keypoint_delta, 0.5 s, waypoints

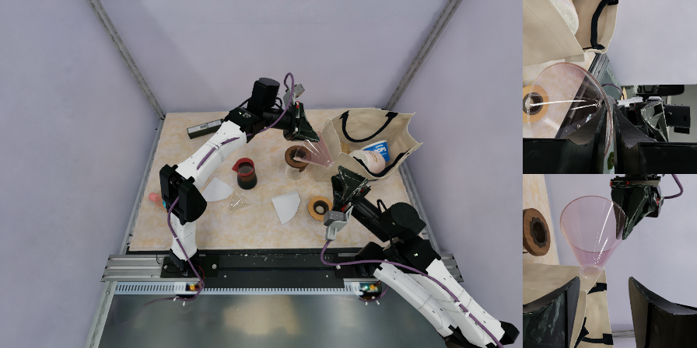R 196 558 310, -67 -3 74, 13 -99 8, 50. L 143 529 430, 96 28 2, 27 -89 -37, 6. Camera 854, -3 87 50, 100 3 0

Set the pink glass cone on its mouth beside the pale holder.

R501510511502496502502504502 L500496498498505502502495498
